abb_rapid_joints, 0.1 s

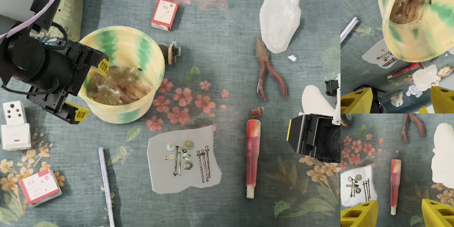R joints -20 56 56 -66 -20 -11, 219 -278 189, 48 19 -86, -2 -97 -23, 45. L joints -21 89 86 -71 24 -85, 277 78 214, 8 -48 -87, 85 -42 31, 59. Camera 0 0 850, 35 -7 -93, -2 -100 7
T_ROB_R: MoveAbsJ [-19.8,56.3,56.2,-65.6,-20.0,-11.1], vmax, fine, tool0;
T_ROB_R: g_MoveTo 45.4;
T_ROB_L: MoveAbsJ [-21.4,88.6,85.6,-70.9,24.5,-84.8], vmax, fine, tool0;
T_ROB_L: g_MoveTo 59.0;

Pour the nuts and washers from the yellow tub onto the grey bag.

Stop;
